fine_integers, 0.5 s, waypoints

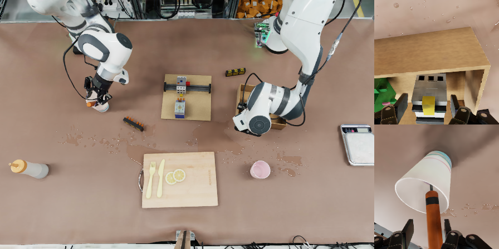R 410 -413 135, 33 -59 -74, 64 71 -29, 46. L 412 329 61, -55 20 -81, -32 -95 -1, 62. Camera 860 27 1056, -34 -1 -94, 0 100 -1
40963,-41261,13504,7704,23945,-6693,4582,41241,32934,6131,-28485,4642,9237,6245

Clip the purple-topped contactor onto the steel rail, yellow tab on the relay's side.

39136,-38017,17488,7688,23926,-6672,4578,40856,32930,5850,-28536,4731,8930,2237
